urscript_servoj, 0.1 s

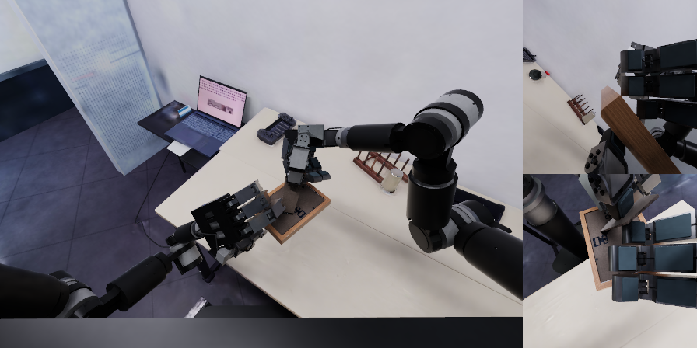R joints 146 -74 -106 -108 25 106 29, 411 -82 339, -66 10 -75, -72 19 66, 0, tips -112 -76 121, -90 -85 112, -55 -87 103, -34 -107 98. L joints -97 -83 -78 52 -138 -102 0, 374 -28 280, 65 -66 -37, 27 -26 93, 14, tips -111 66 131, -106 107 117, -67 107 117, -43 123 111. Torso joints 55. Base. Camera 40 1 812, 65 -1 -76, 0 -100 1
servoj([2.5401, -1.2906, -1.8522, -1.8868, 0.4373, 1.8439, 0.4979]) # right
rq_move(255) # right
set_thumb([-0.112, -0.076, 0.121]) # right
set_index([-0.090, -0.085, 0.112]) # right
set_middle([-0.055, -0.087, 0.103]) # right
set_ring([-0.034, -0.107, 0.098]) # right
servoj([-1.6936, -1.4500, -1.3586, 0.9065, -2.4001, -1.7881, -0.0038]) # left
rq_move(225) # left
set_thumb([-0.111, 0.066, 0.131]) # left
set_index([-0.106, 0.107, 0.117]) # left
set_middle([-0.067, 0.107, 0.117]) # left
set_ring([-0.043, 0.123, 0.111]) # left
set_torso([0.055])
set_base([0.000, 0.000, 0.0000])

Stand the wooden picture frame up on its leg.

set_index([-0.090, -0.086, 0.112]) # right
set_middle([-0.055, -0.088, 0.104]) # right
set_ring([-0.034, -0.107, 0.099]) # right
rq_move(228) # left
set_thumb([-0.112, 0.065, 0.131]) # left
set_base([0.001, -0.001, -0.0194])
